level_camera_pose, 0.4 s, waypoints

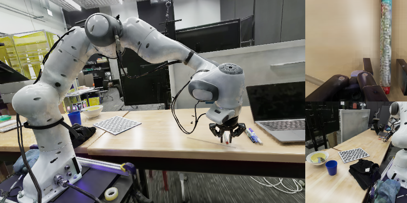R 279 357 619, 10 92 38, 96 0 -28, 30. Camera 367, -3 23 97, 99 12 0
R570589405510592538596500472030

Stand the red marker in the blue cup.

R571590406513591540596500471030
